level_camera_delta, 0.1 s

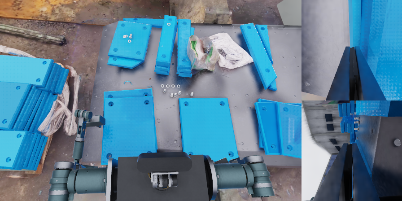R 203 1307 20, -6 4 100, -1 100 -4, 0. L -362 1310 306, 20 98 -3, 98 -20 6, 0. Camera 1396, 0 93 36, 100 -1 0

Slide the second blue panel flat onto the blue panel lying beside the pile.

R500500500500500500500 L502513500500501500500
